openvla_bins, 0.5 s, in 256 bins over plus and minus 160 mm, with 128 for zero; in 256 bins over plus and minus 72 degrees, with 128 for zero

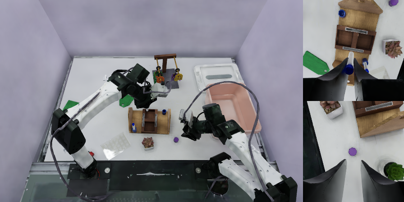R 154 147 876, -74 16 65, 27 -82 50, 28. L -19 20 879, 55 35 76, 14 86 -49, 11. Camera 948, 0 -52 -86

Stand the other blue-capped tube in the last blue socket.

128 128 128 128 128 128 77 176 122 190 130 140 146 0
